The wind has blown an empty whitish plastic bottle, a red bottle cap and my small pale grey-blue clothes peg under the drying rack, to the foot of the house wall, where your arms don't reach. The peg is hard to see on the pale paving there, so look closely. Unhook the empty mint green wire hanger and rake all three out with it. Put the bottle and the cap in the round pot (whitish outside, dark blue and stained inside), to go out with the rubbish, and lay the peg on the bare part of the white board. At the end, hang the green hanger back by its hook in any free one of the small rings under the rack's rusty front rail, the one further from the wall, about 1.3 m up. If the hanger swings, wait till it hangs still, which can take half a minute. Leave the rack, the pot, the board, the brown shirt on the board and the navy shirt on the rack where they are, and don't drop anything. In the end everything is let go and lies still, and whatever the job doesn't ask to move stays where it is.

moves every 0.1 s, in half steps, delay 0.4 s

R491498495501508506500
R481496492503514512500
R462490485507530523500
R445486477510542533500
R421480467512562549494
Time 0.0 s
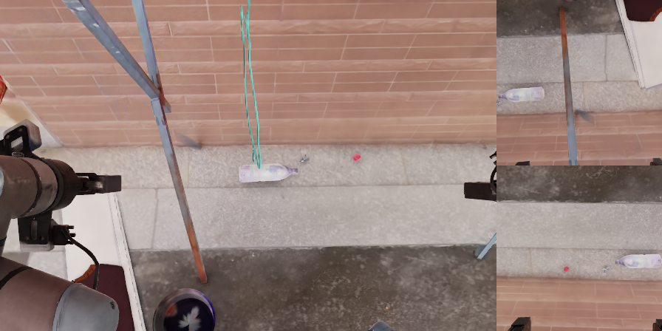C561 R609651322499588547400500499088 L429650326502588548400501502088

R403476462515576561494
R384470456515590575490
R369466453516598585490
R359464455514602595491
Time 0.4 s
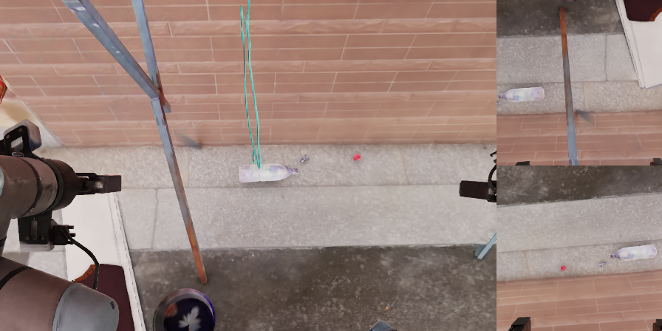C561 R605650321497587549401491509088 L429650326502588548400501502088

R354464457512604601493
R354464463509600604492
R357464469507596606493
R368468476504584600493
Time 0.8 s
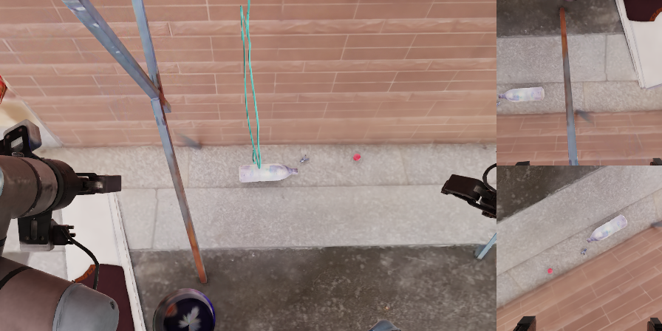C561 R594647316492583556413467536082 L429650326502588548400501502088

R377470483503576594494
R390472489502566586494
R396474492500558581495
R399474498500554581495
